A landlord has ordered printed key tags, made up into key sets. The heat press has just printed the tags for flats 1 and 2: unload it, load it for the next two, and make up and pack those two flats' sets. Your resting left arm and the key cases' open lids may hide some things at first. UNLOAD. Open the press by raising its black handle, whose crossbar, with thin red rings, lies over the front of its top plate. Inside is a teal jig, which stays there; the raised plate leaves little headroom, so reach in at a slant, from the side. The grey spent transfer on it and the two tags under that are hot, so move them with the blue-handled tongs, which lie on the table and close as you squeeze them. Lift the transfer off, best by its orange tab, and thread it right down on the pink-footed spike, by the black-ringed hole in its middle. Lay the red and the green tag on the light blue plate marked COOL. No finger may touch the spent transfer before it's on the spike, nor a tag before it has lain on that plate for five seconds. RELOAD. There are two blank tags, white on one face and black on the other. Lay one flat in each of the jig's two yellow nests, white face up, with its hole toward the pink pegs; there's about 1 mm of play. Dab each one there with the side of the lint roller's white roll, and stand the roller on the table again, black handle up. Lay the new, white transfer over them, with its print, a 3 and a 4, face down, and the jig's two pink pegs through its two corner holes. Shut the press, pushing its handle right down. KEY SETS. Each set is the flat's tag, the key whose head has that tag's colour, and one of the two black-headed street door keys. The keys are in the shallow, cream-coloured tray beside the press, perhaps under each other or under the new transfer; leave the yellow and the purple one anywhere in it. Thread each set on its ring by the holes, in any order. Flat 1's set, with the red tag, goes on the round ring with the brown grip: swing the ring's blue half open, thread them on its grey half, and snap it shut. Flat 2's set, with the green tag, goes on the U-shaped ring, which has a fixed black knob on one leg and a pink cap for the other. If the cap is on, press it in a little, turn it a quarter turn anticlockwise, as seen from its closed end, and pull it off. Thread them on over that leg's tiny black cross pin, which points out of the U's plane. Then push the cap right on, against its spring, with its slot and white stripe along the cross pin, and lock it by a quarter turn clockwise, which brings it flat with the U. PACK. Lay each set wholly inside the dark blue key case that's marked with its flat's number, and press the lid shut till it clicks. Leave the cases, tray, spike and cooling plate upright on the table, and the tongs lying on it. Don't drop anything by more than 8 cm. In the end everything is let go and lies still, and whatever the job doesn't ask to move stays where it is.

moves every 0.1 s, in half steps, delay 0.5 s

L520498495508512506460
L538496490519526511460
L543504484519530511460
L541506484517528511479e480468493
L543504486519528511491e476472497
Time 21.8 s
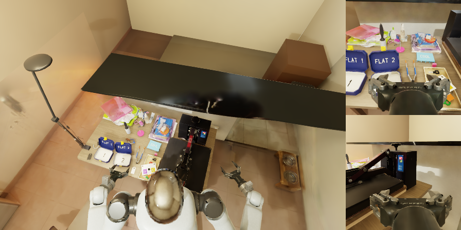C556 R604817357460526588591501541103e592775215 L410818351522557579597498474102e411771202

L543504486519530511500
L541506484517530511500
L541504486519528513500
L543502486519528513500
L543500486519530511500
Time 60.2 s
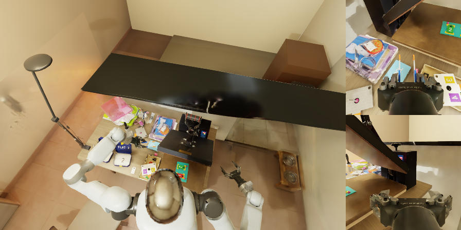C556 R604817357460526588591501541103e592775215 L450825395560579512516503401047e362750308

L562504453500510500500
L560504453502510498500
L558506453502510498500
L560506453502510500500
L560504455502510500500
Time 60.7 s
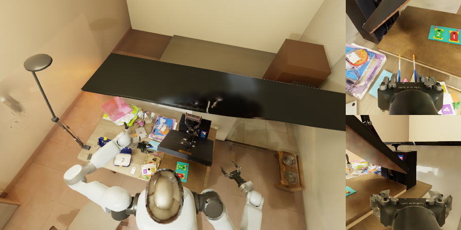C556 R604817357460526588591501541103e592775215 L464826384561578509510504401047e363752308

L560504453500510498500
L558508453500508498500
L558508453502508498500
L554506456502508500500
L544504464502508500500
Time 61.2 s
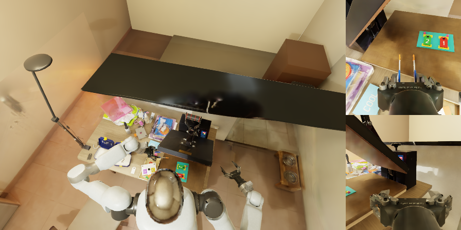C556 R604817357460526588591501541103e592775215 L477828375562578506503505400047e364754310

L537504472500506498500
L521504485
L517502485500504500500
L519502485
L521502485e507492516
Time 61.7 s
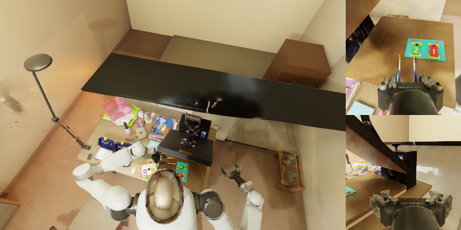C556 R604817357460526588591501541103e592775215 L492829363563578503496506400047e368759314

L517502487502504500500e505486516
L514500489
L516498491
L516500491
L516500489
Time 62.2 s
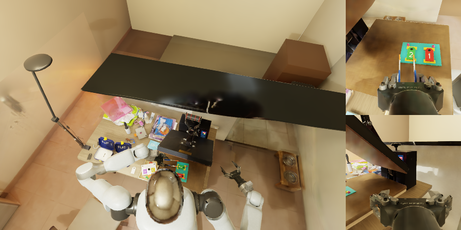C556 R604817357460526588591501541103e592775215 L497830359563577501494506400047e370761316

L512502489e503484514
L506500494e501482512
hold
hold
hold
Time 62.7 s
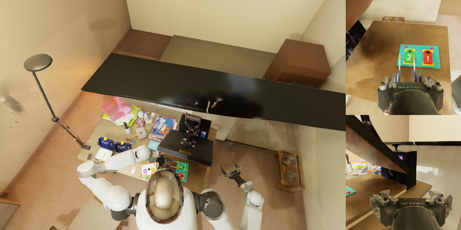C556 R604817357460526588591501541103e592775215 L500830357563578501492507401047e371760318

hold
L506508498500502498500
L512514495500502496500
L510518496
L510514498498502498500
L508510500e503490512
L504512500e500486510
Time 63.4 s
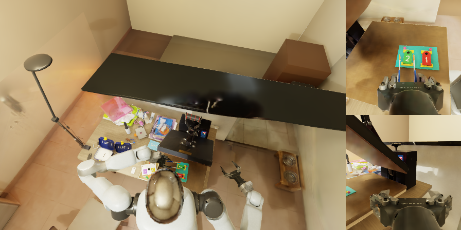C556 R604817357460526588591501541103e592775215 L501830356564577500492507401047e372758320

L502512500
L502514500
L502510502
L502506500500500498482
L502502500500500498482e500492504
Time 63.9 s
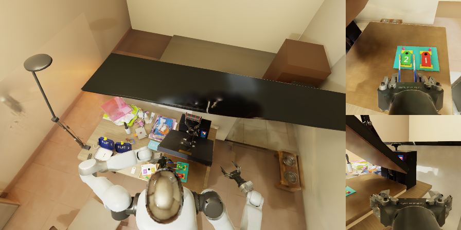C556 R604817357460526588591501541103e592775215 L503834355565576499491506401047e373759321

L500504502500500500487e500492506
L498502504500498500494
L498502504500498500494
L498500504500500500494
L498500504500500500504
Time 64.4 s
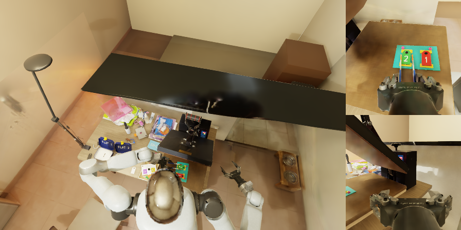C556 R604817357460526588591501541103e592775215 L504835354566575499490506401042e373759321

hold
hold
hold
L500500502500500500514
L500500502500500500507
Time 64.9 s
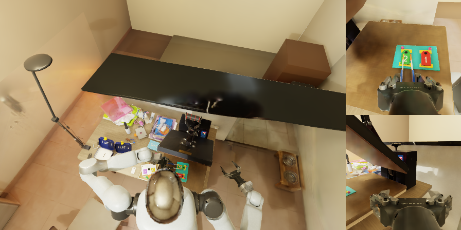C556 R604817357460526588591501541103e592775215 L504836354566575498490506401036e373758322

hold
L502500494
L502500496
L502498496
L502498496
hold
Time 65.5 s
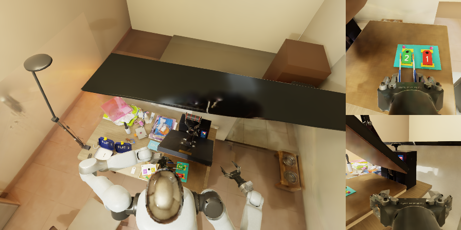C556 R604817357460526588591501541103e592775215 L503836355566575499491506401045e373758322

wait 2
L500506502494500504500
L500510504486500507500
L502506510490498504500
L498504510498498502485
L500500504500500500485e500490506
L500500502500500500490e500490506
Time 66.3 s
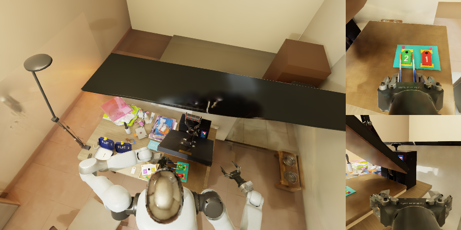C556 R604817357460526588591501541103e592775215 L503836354565576498490505401044e373757322

L500502504500500500494
L500502502500500500494
L500500502500500500494
L500500500500500500504
hold
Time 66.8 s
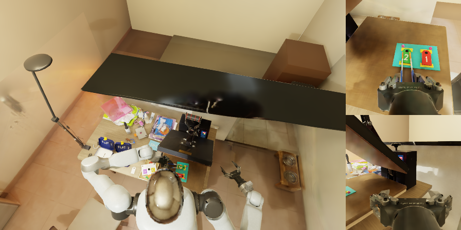C556 R604817357460526588591501541103e592775215 L504837355564577493490499400036e375757325

hold
hold
L500500500500500500514
L500500500500500500508
hold
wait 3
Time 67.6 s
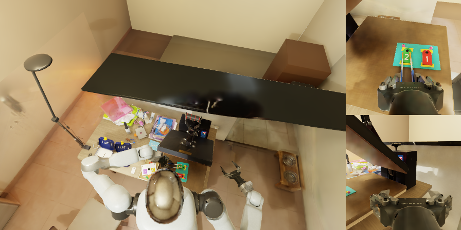C556 R604817357460526588591501541103e592775215 L504837355563577493491499400037e375757326

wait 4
L502502502502502502500
L504504504504506502500
L504506504504508504500
L502508504504508504500
L502504502e507484516
Le502486510
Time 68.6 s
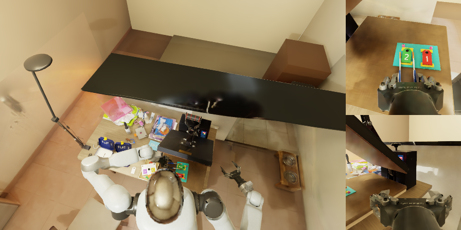C556 R604817357460526588591501541103e592775215 L504837355563577494490500400045e375757326

hold
hold
hold
L500502500500500500485
L500500500500500500485
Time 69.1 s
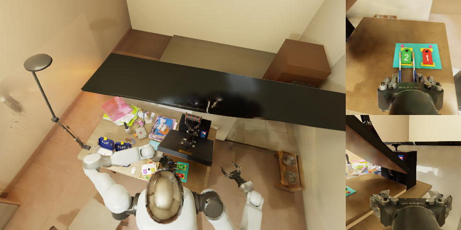C556 R604817357460526588591501541103e592775215 L505838356562578492485502401045e377755329

L500500500500500500489
L500500500500500500490
L500500500500500500490
hold
hold
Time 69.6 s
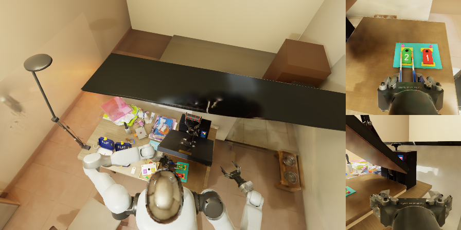C556 R604817357460526588591501541103e592775215 L505838356562578492485502401041e377755329

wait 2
L498488492
L495474484
L477470489500494500490
L464476496498488498490
L452486512498482498490
L443496529500476498490e460472458
L442496537500474500491e464470458
L445492534500478500494
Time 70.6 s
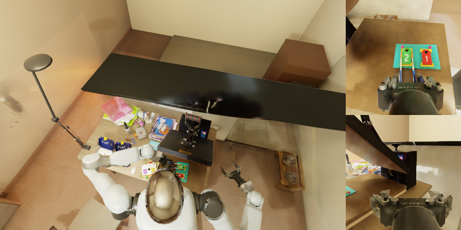C556 R604817357460526588591501541103e592775215 L504835355562579494486503401041e376753328

L448490536500478498495
L448494538500476498495
L448494538500476498505
L448494538500478498500
L448498540500476500500
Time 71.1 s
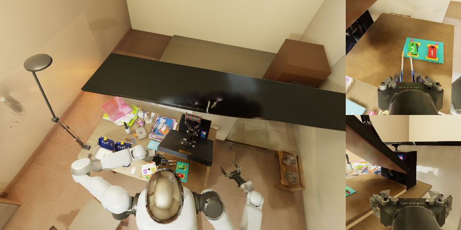C556 R604817357460526588591501541103e592775215 L491832361563578505505502400035e367748317

L446500542500476500500
L446504540500476500500
L444506543500474500500
L446512538498476502500
L448518540498476502500
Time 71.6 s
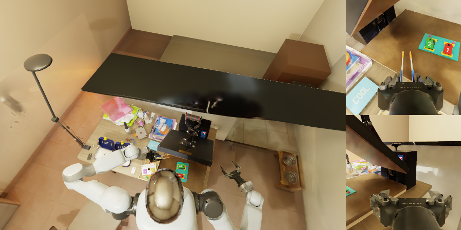C556 R604817357460526588591501541103e592775215 L478831371562577518526502403035e361745308

L448526540498476502500
L448530540498476502500
L452532540500476504500
L454534538500476504500e502498508
L461532532498480502500e505498512
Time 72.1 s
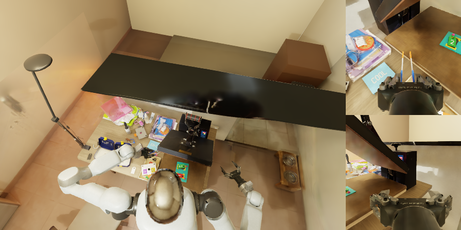C556 R604817357460526588591501541103e592775215 L465832381556577530546501411035e358743302

L465528528498484502500
L471522525498486502500
L485514513498492502500
L488510511500494502500
L488510511500492500500
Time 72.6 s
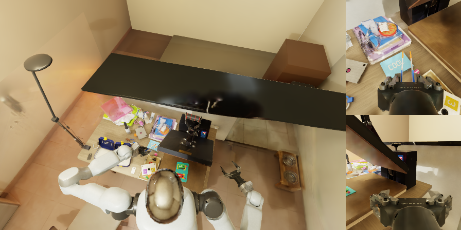C556 R604817357460526588591501541103e592775215 L453840391546579540564502423035e358744302

L486512511500492500500
L488508511
L492506508500496500500e502492510
L492508508500494500500e503490512
L492508508
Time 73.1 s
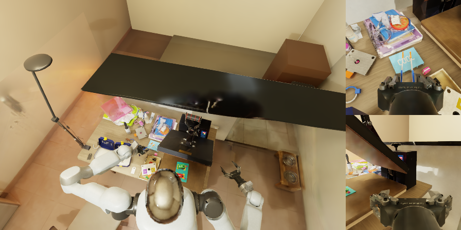C556 R604817357460526588591501541103e592775215 L447845395541580544570503429035e359745304

L490506508500496502500
L492502506
hold
hold
hold
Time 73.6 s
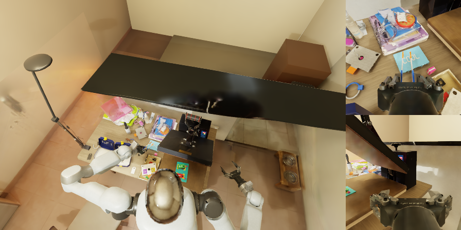C556 R604817357460526588591501541103e592775215 L445847397539580546574503433035e360744305

hold
L490502506502484498500
L482504511504470496500
L484508505504470494500
L482506507504470494500
L480508507506468496500
L482510507506468496500
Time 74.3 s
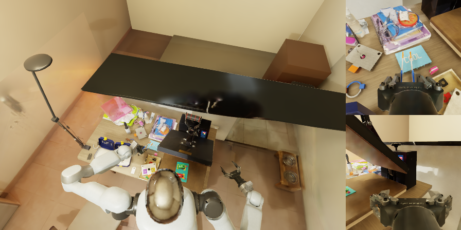C556 R604817357460526588591501541103e592775215 L443848399536580548577503436035e360745305

L488522505502470494500
L486528509504468494500
L490520504502482498500
L498522498500494500500
L498522502
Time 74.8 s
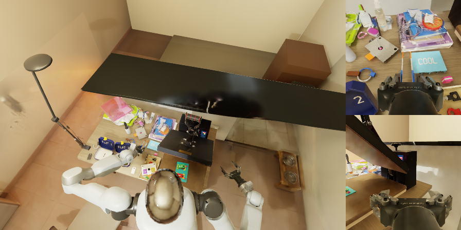C556 R604817357460526588591501541103e592775215 L437850402523576560593502462035e360748304

L500524500500498500500
L496520500500496500500
L498516500e504516496
L500514498e502514494
L500508502
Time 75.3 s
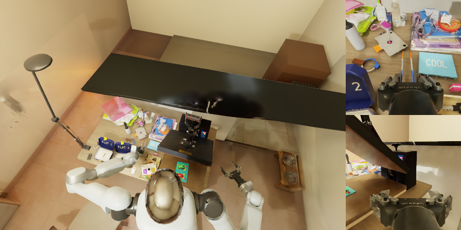C556 R604817357460526588591501541103e592775215 L435856403514575565598500479035e362753305

L500506502
L500508502
L500506500
hold
L502502500500500500523
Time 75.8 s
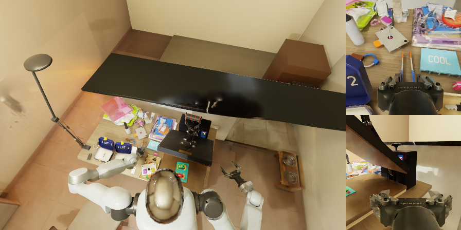C556 R604817357460526588591501541103e592775215 L434860403512575565598500481035e363756306

L502502500500500500523
L502502498500500500516
L500500498
hold
hold
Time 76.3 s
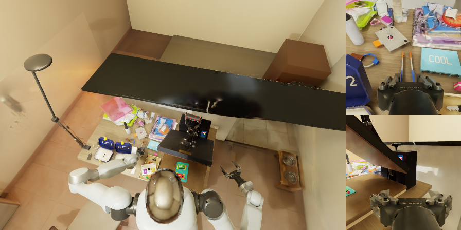C556 R604817357460526588591501541103e592775215 L434861403512575565598500481038e363756306

hold
L500500502516500497500
L500500504532500495500
L498512490532500493500
L494510494534500492500
L494510498536500494500
L496512496534498494500
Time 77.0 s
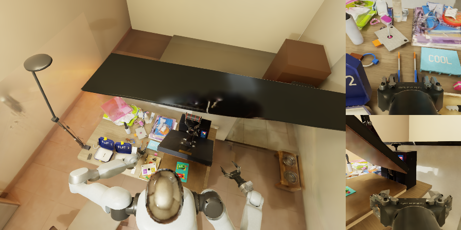C556 R604817357460526588591501541103e592775215 L434861403512575565598500481057e363757306

L494512496518498497500e511534485
L492510498e503514488
L494498506500500500487
L498500504500500500487
L496500502500498500491
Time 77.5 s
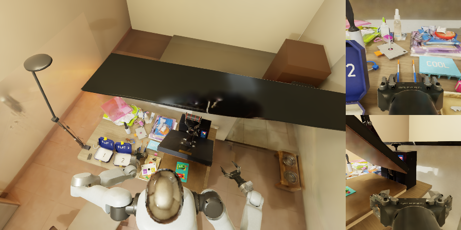C556 R604817357460526588591501541103e592775215 L435860404517545588598500481057e364763302

L496500502
hold
hold
hold
hold
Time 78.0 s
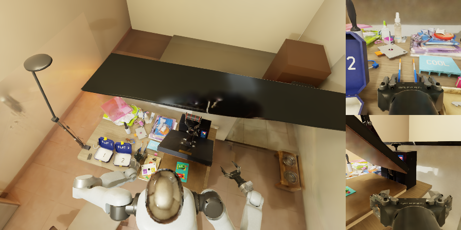C556 R604817357460526588591501541103e592775215 L435861404517541590598500481047e365767300

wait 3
L500470500
L500440498
L521426487502514502500
L547436472500526502500
L552452462498528502500
L554458462500528502500
L554464462500530502500e485476475
L552466462498530502500e487476475
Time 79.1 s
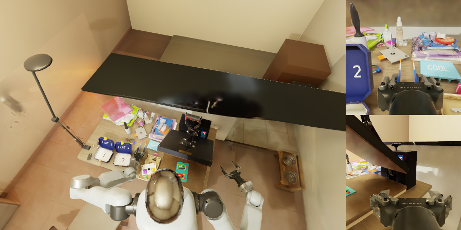C556 R604817357460526588591501541103e592775215 L435854404518541589598500480046e363763299

L548464464498528502500
L550462464500528502500
L550462464500528502500
L552466462500530502500
L552468462500530502500
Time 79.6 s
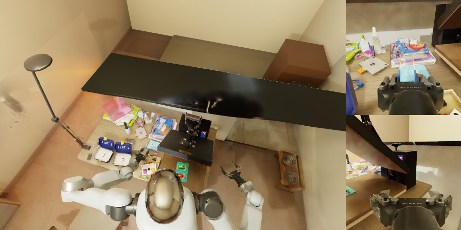C556 R604817357460526588591501541103e592775215 L448844394540542581589502455046e358754294

L550470462500528504500
L552472462500530504500
L554476462498530504500
L552484462498530504500
L558486459500532504500
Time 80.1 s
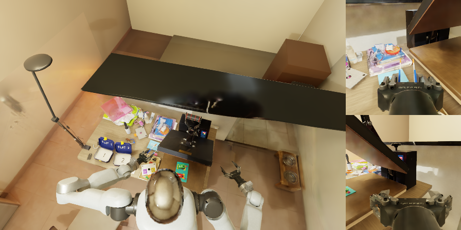C556 R604817357460526588591501541103e592775215 L461835385559544567574503433046e356748291

L558492459500532506500e509522514
L558494459498530506500e511526518
L558496459496530504500
L558498457498532506500
L551500468500528506500
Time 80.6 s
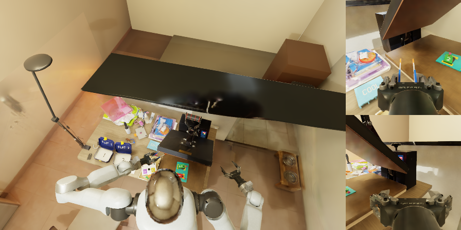C556 R604817357460526588591501541103e592775215 L474831375572548550555504417046e356746292

L543502472498524504500
L531504477498518504500
L516504489500510504500
L513504487500510502500
L515504487500510502500
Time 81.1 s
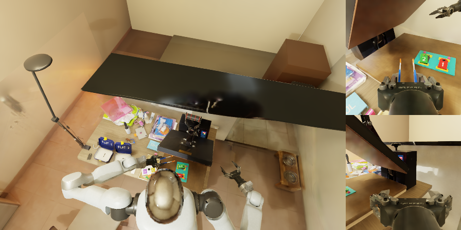C556 R604817357460526588591501541103e592775215 L490830363581553525526505404046e359752299

L515504487500510502500
L514502489500508502500
L510504492498506504500
L510502492500506502500e506514504
L510502494500506502500e506514504
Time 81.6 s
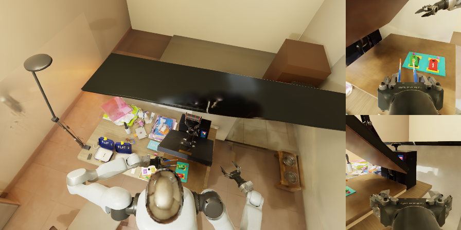C556 R604817357460526588591501541103e592775215 L497831358582555513513504401046e362755305

L510504492498506502500
L508500494
hold
hold
hold
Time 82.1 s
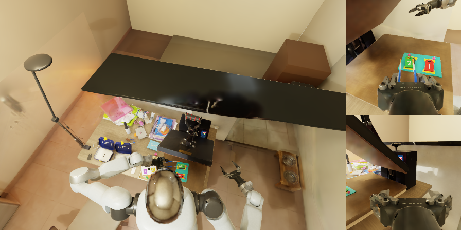C556 R604817357460526588591501541103e592775215 L500831356582557508507504400046e364757307

hold
L506506498502498500500
L510512496504496498500
L512514489502496498500
L510510490502496498500
L508510492
L506512492
L502510498
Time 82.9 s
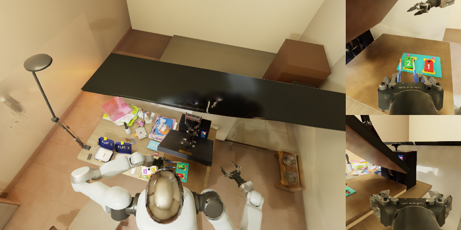C556 R604817357460526588591501541103e592775215 L502832355582557507506505400046e365759308

L500510502
L500508500
L500504498
hold
hold
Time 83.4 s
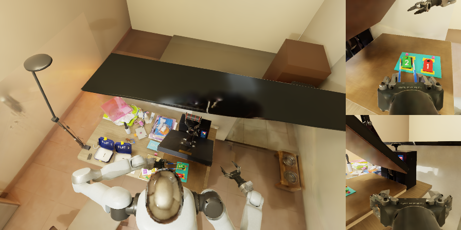C556 R604817357460526588591501541103e592775215 L504835354582556510508506400046e366761307

hold
L500502500500500500484
L500502500500500500484
L500500500500500500488
L500500500500500500489
L500500500500500500489
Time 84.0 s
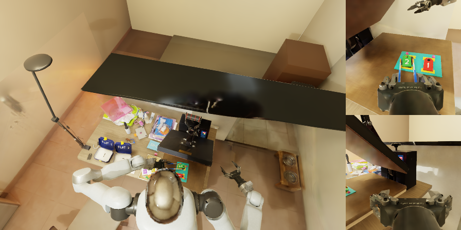C556 R604817357460526588591501541103e592775215 L504836354582556510508506400046e366761308

L500500500500500500489
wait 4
L498484502
L498468502
L477466519500490500490
L455478532500482498490
L444490539498480498490
L446490536498482498490
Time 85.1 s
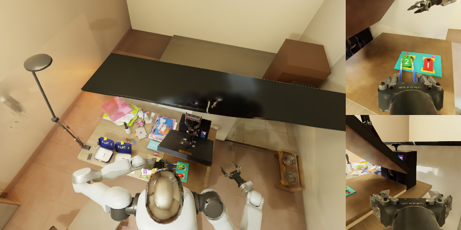C556 R604817357460526588591501541103e592775215 L504836354582556510508506400041e366761308

L446490540500482500490
L446492540498480500490
L448492540498480498490e486488467
L446494540498480498490e486488467
L442496541498478498490
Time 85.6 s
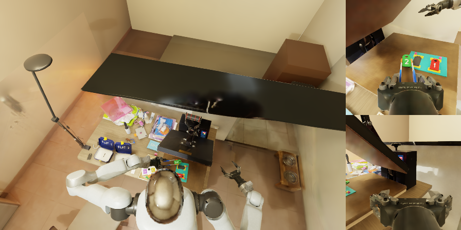C556 R604817357460526588591501541103e592775215 L495831360581555519519505402041e361756302

L442496543500478500490
L444500541498480500490
L446502542498480500490
L444510545498478500490
L446516542496478500490
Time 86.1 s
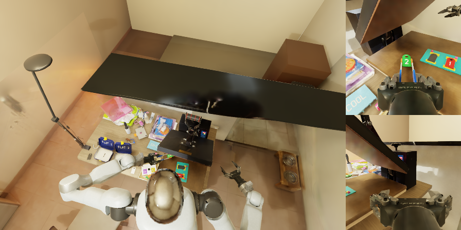C556 R604817357460526588591501541103e592775215 L481829370577555532537503407041e358751294

L450528540496478502490
L454534540496478504490
L467540533496482504490
L479536527496486502490
L483532519496488502490e508526502
